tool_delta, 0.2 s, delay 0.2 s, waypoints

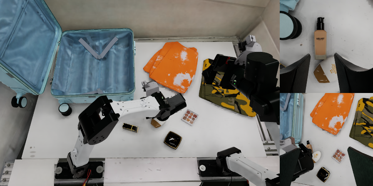R 261 594 433, -20 44 87, 95 30 7, 95. L 43 887 444, -23 71 66, 94 -2 35, 48. Camera 955, -1 86 51, 100 1 0

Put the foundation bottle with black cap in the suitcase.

R500500500 L502494504502504501501
